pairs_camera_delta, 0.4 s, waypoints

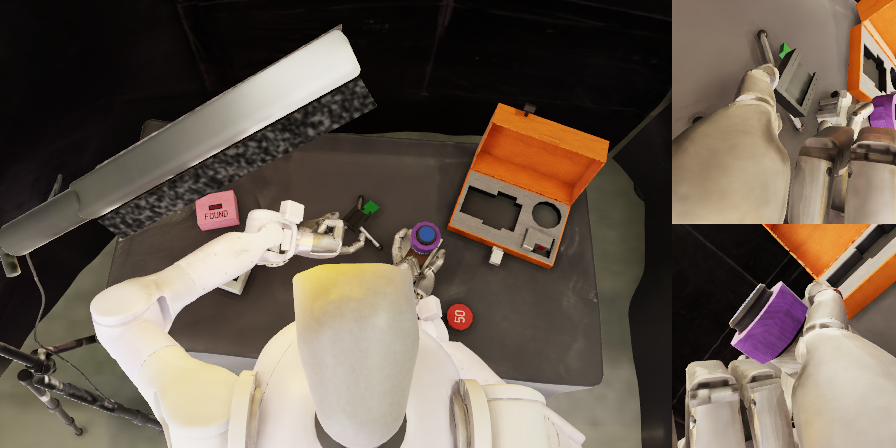R 205 46 1230, 50 -86 -6, 84 50 -19, 85, tips -51 -56 200, -49 -155 197, -18 -80 97, 2 -80 89, 20 -86 80. L 28 -3 1253, 60 -60 53, 78 60 -21, 64, tips -48 67 199, -46 145 199, -16 78 99, 5 79 94, 23 83 83. Camera 1272, -1 -34 -94

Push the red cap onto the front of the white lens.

R: position x=-10 y=+16 z=+1 rotation rx=+0.0 ry=-0.1 rz=+0.1 grip=+3 index index_x=+0 index_y=+0 index_z=+0 | L: position x=+0 y=+0 z=+0 rotation rx=+0.0 ry=+0.0 rz=-0.1 grip=-1 index index_x=+0 index_y=+0 index_z=+0
